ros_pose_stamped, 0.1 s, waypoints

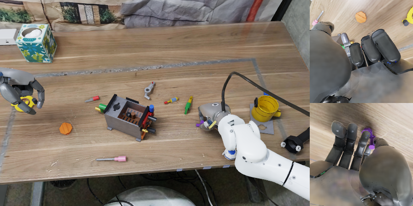R 479 -214 24, 13 49 -86, 96 -26 0, 10, tips -76 153 230, -75 173 228, -92 134 186, -105 129 163, -107 127 139. L 455 322 208, -46 -13 -88, 88 -19 -44, 21, tips -70 145 218, -68 177 218, -36 153 135, -15 153 131, 1 157 123. Camera 23 -17 876, 55 -3 -84, -5 -100 0
right_pose: {position: {x: 0.4786, y: -0.2144, z: 0.0241}, orientation: {x: -0.767, y: -0.585, z: -0.208, w: 0.161}}
right_gripper: {position: 0.0101}
right_thumb: {thumb_x: -0.0756, thumb_y: 0.1534, thumb_z: 0.2298}
right_index: {index_x: -0.0752, index_y: 0.1734, index_z: 0.2276}
right_middle: {middle_x: -0.0918, middle_y: 0.1340, middle_z: 0.1858}
right_ring: {ring_x: -0.1051, ring_y: 0.1293, ring_z: 0.1625}
right_little: {little_x: -0.1073, little_y: 0.1273, little_z: 0.1389}
left_pose: {position: {x: 0.4550, y: 0.3218, z: 0.2084}, orientation: {x: -0.736, y: -0.629, z: 0.227, w: 0.103}}
left_gripper: {position: 0.0208}
left_thumb: {thumb_x: -0.0699, thumb_y: 0.1451, thumb_z: 0.2180}
left_index: {index_x: -0.0683, index_y: 0.1770, index_z: 0.2182}
left_middle: {middle_x: -0.0356, middle_y: 0.1530, middle_z: 0.1350}
left_ring: {ring_x: -0.0151, ring_y: 0.1535, ring_z: 0.1307}
left_little: {little_x: 0.0012, little_y: 0.1573, little_z: 0.1231}

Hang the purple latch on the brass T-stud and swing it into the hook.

right_pose: {position: {x: 0.4785, y: -0.2136, z: 0.0342}, orientation: {x: -0.769, y: -0.583, z: -0.210, w: 0.160}}
right_gripper: {position: 0.0000}
right_ring: {ring_x: -0.1050, ring_y: 0.1293, ring_z: 0.1624}
left_pose: {position: {x: 0.4553, y: 0.3228, z: 0.2083}, orientation: {x: -0.736, y: -0.629, z: 0.227, w: 0.102}}
left_gripper: {position: 0.0232}
left_thumb: {thumb_x: -0.0696, thumb_y: 0.1460, thumb_z: 0.2177}
left_index: {index_x: -0.0680, index_y: 0.1763, index_z: 0.2180}
left_middle: {middle_x: -0.0356, middle_y: 0.1531, middle_z: 0.1349}
left_little: {little_x: 0.0012, little_y: 0.1572, little_z: 0.1232}
